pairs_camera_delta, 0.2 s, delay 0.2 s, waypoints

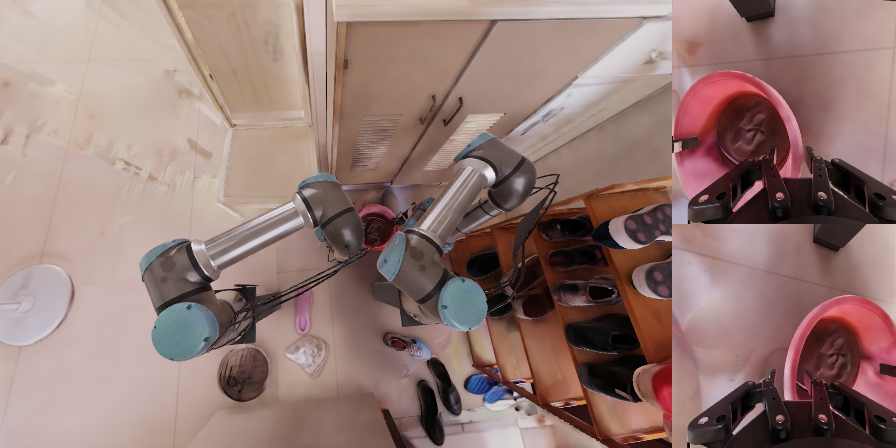R 342 2 1289, -31 28 91, -94 6 -34, 48. L 111 30 1271, 23 20 95, -96 20 19, 49. Camera 1320, 4 -25 -97

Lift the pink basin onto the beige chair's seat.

R: position x=-2 y=+1 z=+4 rotation rx=+0.0 ry=+0.1 rz=+0.3 grip=+1 | L: position x=+1 y=+1 z=+4 rotation rx=+0.1 ry=-0.1 rz=-0.1 grip=-1
